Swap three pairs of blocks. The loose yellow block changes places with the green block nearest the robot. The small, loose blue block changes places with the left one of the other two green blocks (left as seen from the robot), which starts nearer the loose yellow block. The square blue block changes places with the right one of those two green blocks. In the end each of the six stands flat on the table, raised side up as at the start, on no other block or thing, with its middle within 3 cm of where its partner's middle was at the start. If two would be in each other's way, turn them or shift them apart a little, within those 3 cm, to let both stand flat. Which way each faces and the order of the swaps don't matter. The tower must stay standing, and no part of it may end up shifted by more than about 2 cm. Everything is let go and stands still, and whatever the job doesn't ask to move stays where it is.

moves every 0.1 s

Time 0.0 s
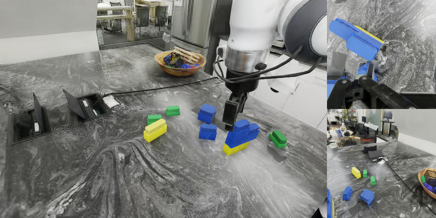C535 R554580350514599503444510418088e658489313

R509500502500501500467
R517500504500501500467
R531501507500505501470
R542500510500509501481
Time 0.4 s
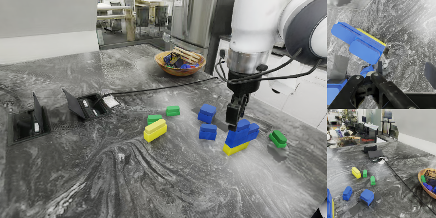C535 R558582351515599502443511419060e660489312

R550499511499514502491
R554499511499518503500
R555501509499520504500
R555503507499521504500
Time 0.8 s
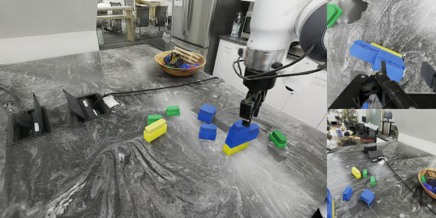C535 R571582356514599499431509428056e669491308

R555505507499522504500
R553506507499522504500
R552507508500522504500
R551508508500522504500
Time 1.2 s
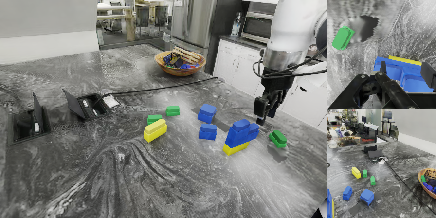C535 R585585359512599496418507443056e678494301

R549510510500523504500
R547512512500523505500
R544516514500522505500
R542519517501522505500
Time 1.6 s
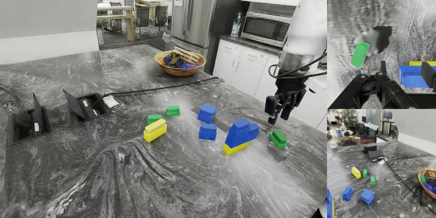C535 R598589364509599493408505462056e684498294

R539523519502522505500
R537525520502522504500
R536527521503521504500
R535529521503519503500
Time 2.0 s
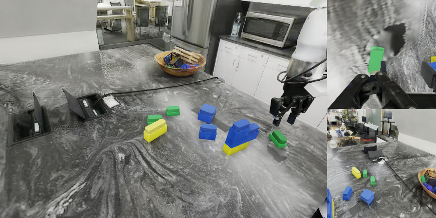C535 R608596369503600491402502481056e686500289

R525521516503514502500
R522521513503510501500
R518520512503507501500
R517519512503505501500
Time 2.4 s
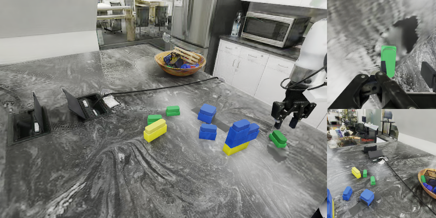C535 R614603372501600491401500490056e684500288

R515519511503504500500
R512518510502502500500
R510516509
R508512508
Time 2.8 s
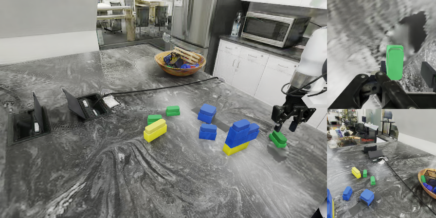C535 R616608374500600492400500492056e684500288

R507510507
R507510507
R507511507
R507512507
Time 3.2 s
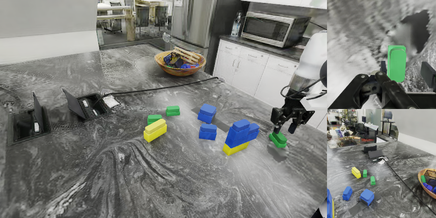C535 R617610374500600492400500493056e683499289

R507512507
R506508507
R506505507
R505503506
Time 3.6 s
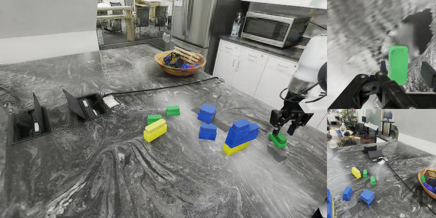C535 R617612374501600492400500493056e682498290

R505502506
R505502506
R505502505
R503501503
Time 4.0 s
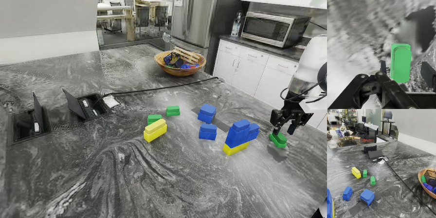C535 R618613375501600493400500493056e682498290

R502501502
hold
hold
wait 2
R498506500
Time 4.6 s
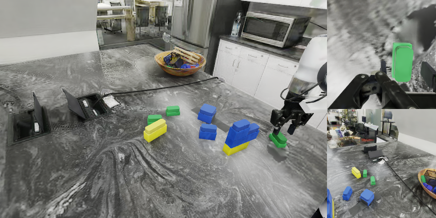C535 R618613376501600493400500492056e681498290

R497511501
R498511500
R498513500
R498512500
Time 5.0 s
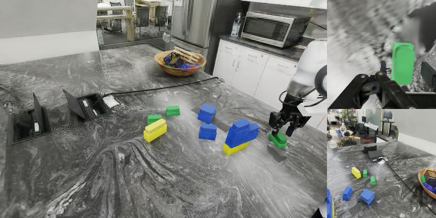C535 R618616376501600493400500492056e680497292

R499511500
R499511499
R499510499
R499510499
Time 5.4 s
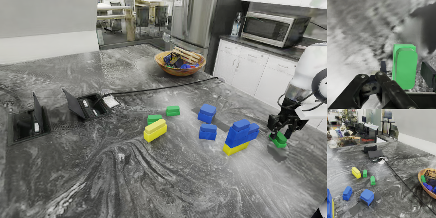C535 R618619376501600493400500492056e678496294

R499510499
R499507499
R499504500
R498501500
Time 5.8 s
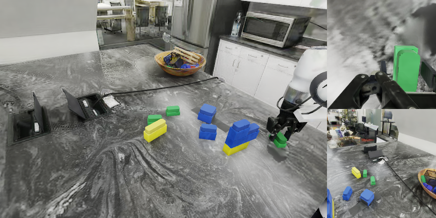C535 R618621376501600493400500492056e677495296

hold
hold
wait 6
R499500500500501500460
R499501500500501500460
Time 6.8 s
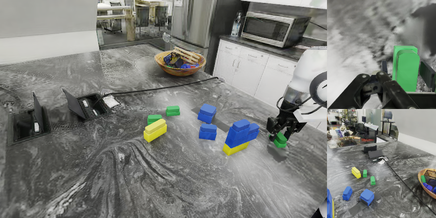C535 R618622376501600493400500492048e677495296

R499500500500501500460
R499500500500501500460
R498492502500501500467
R496484504500501500470
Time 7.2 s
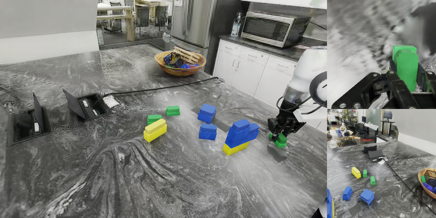C535 R617621377501600494400500492030e677495296

R491476512500499500470
R486471518499496500470
R481471524499490499490
R478475528498484499490
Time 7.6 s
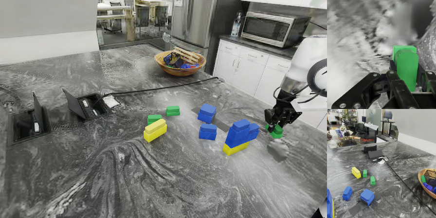C535 R613613383499600496401498487030e676494298

R476482530497480498490
R475487532497478497490
R471492531497477496490
R468496530497476496490
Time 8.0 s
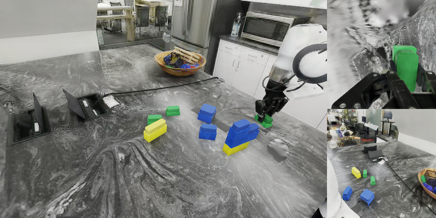C535 R604609392499600496406498467030e671491308

R465501525497476496490
R462506522497476496490
R460511518498476496490
R459514515498476497490
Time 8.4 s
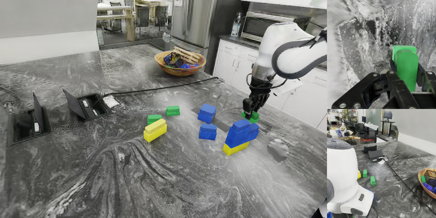C535 R593610397503600496416500445030e661489319

R469511511498483498490
R472512509499486499490
R474512508499489500490
R476511506499490500490
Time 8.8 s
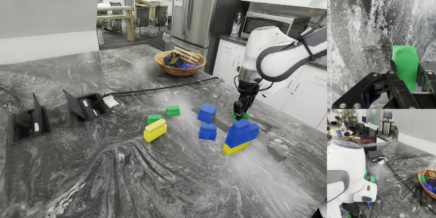C535 R586614400505600496425501434030e653489326

R478511504499493501490
R480511502499496501490
R482510501
R486507499
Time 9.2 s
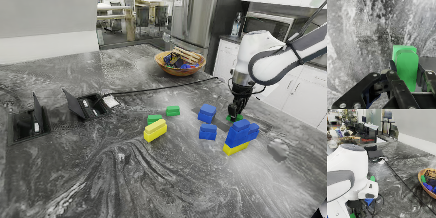C535 R582618402506600496428502431030e649490330

R488506498
R490506497
R490507497
R490508497
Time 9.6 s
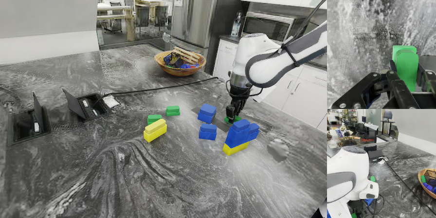C535 R581620402506600496428502431030e647491331

R490507497
R491504497
R492502496
R493500496
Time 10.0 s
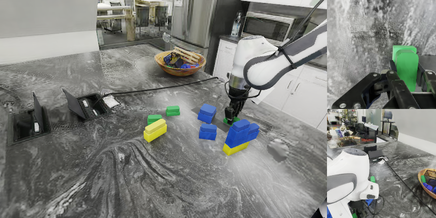C535 R580621403506600496428502431030e645491332

R493500496
R493500496
R493500496
R495500496
R497500498
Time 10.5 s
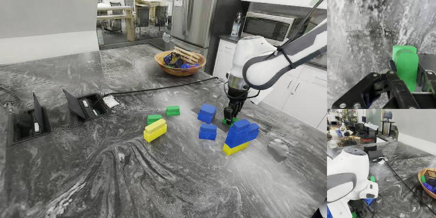C535 R579621401505600495428500431030e645491332

hold
hold
hold
hold
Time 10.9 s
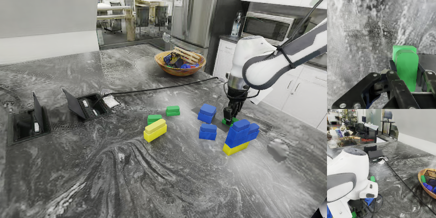C535 R578621401505600495428500431030e645491332

hold
hold
hold
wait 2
R500498500500500500526
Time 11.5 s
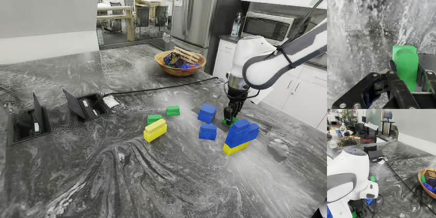C535 R579621402505600495428500431030e645491332

R500497500500500500526
R500489500500500500526
R499480501500500500518
R496468503500498500509
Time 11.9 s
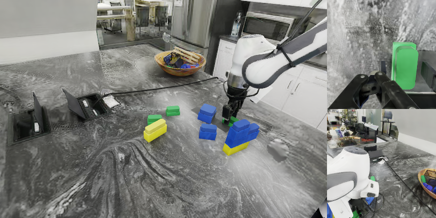C535 R577620403504600496428500431056e645491332

R494457504499497499500
R485451502500490499500
R478450500500485499500
R471459494500480499500
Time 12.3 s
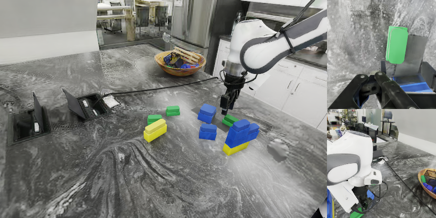C535 R571608405503600497435500424056e646491330

R468467489500477499500
R465476485500475499500
R464482483500474498500
R462487483500474498500
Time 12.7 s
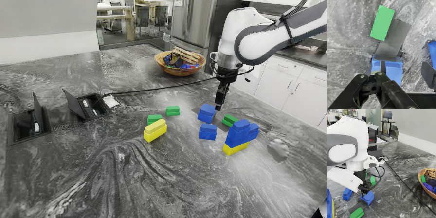C535 R560601401502600499456500410056e644491330

R461490483500474498500
R461492484500474498500
R461493484500474498500
R461492485500474498500
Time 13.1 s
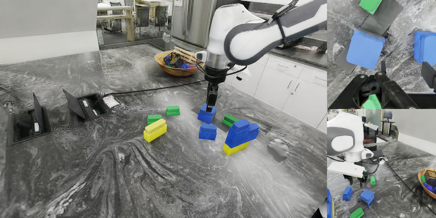C535 R547599395501600500482500402056e640492331

R460492485500474498500
R460492486500474498500
R459492487500474498500
R458494488500475498500
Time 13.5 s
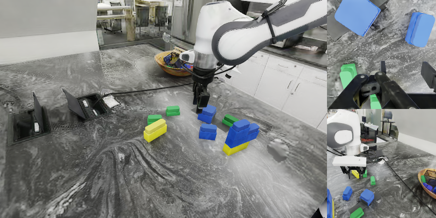C535 R535597390500600500508500400056e634494333

R458495489500475498500
R457499490500474498500
R457502491500474498500
R457506491501474498500
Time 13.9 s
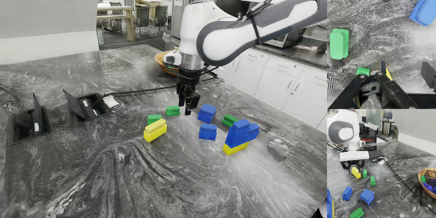C535 R522597387499600500534500406056e626497336

R457508492501474498500
R458511492501474498500
R459512493501475497500
R471508497502482497500
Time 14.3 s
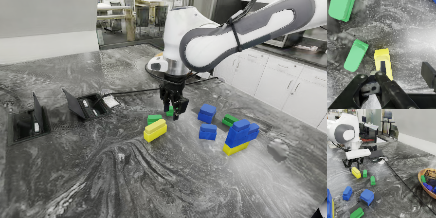C535 R509601383498600498556500417056e618502339

R474508498502487497500
R477507498502489497500
R479506497502491497500
R481506497502493497500
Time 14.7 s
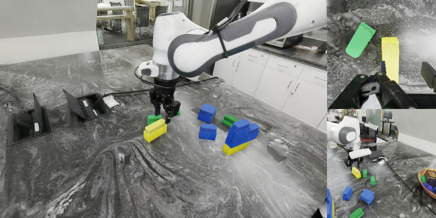C535 R502604382497600498564500423056e612506341

R484505498503495497500
R487504498503497497500
R492502499503498497500
R494501499503498497500
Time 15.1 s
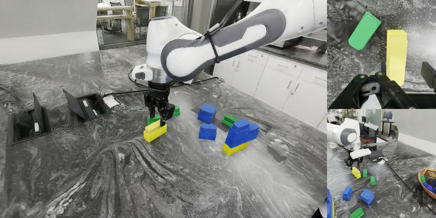C535 R498607381497600498566500425056e609509342

R495501499503499497500
R495502499503499497500
R495503499503499497500
R495502499503500497500
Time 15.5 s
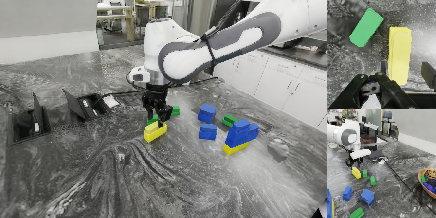C535 R496608381497600498567500426056e607511343

R497501499503500497500
R499499500503500497500
R500497500503500497500
R501496500503500497500
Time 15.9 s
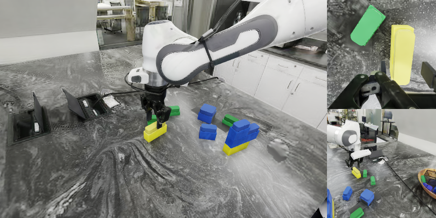C535 R495609381497600498567500426056e606512343

R502496500503500497500
R502496499503500497500
R502497499502501498500
R501498499
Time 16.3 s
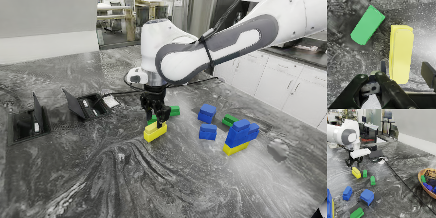C535 R495608380499600499568500426056e606512343

hold
R501500502
R501500502
hold
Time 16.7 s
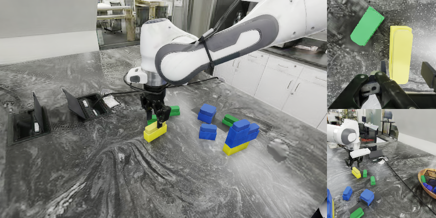C535 R496608380500600500567500426056e606512342

hold
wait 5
R500506500
R499512500
R499517500
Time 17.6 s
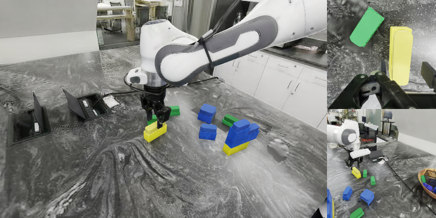C535 R496609380500600500567500426056e605512343

R499518500
R498517500
R497515501
R497513501
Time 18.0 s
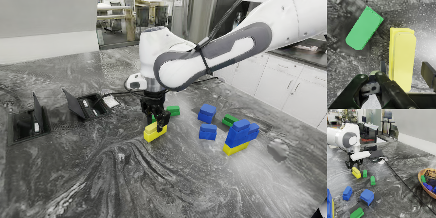C535 R496614380501600499567498426056e604514343

R498512501
R498512501
R499510501
R499508500
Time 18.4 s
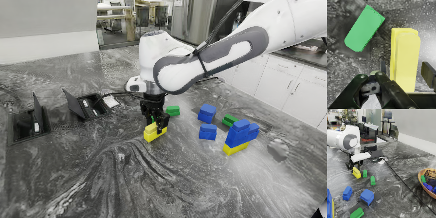C535 R495616380501600499567498426056e603515344

R500505500
R500503500
R500503500
R500502501
